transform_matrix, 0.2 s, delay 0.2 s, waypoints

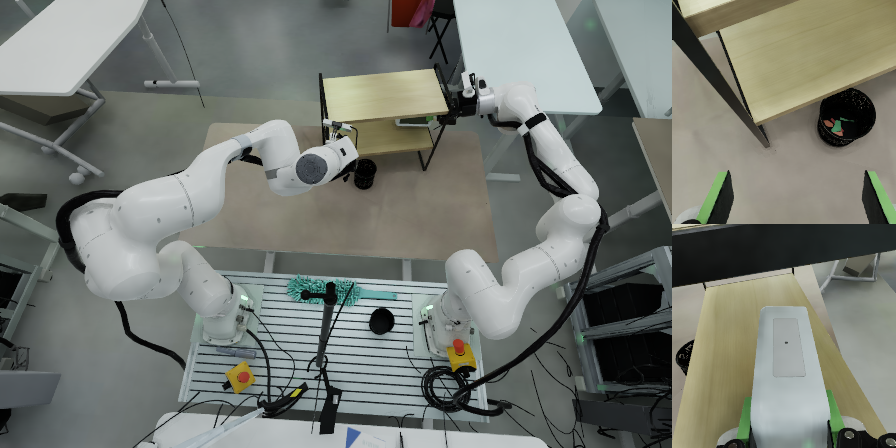R 661 -305 218, -3 96 -27, 100 3 -1, 49. L 399 14 272, 65 -14 -75, -21 -98 0, 82. Camera -232 -16 1139, 42 2 -91, 5 -100 0
right matrix: -0.002 1.000 -0.027 0.661 0.275 0.026 0.961 -0.305 0.962 -0.006 -0.275 0.218; gripper: 0.049
left matrix: 0.730 -0.208 0.651 0.399 -0.156 -0.978 -0.137 0.014 0.666 -0.001 -0.746 0.272; gripper: 0.082

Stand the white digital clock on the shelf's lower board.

right matrix: -0.004 1.000 -0.023 0.661 0.267 0.023 0.963 -0.293 0.964 -0.003 -0.267 0.220; gripper: 0.008
left matrix: 0.731 -0.208 0.650 0.399 -0.156 -0.978 -0.137 0.014 0.664 -0.001 -0.747 0.272
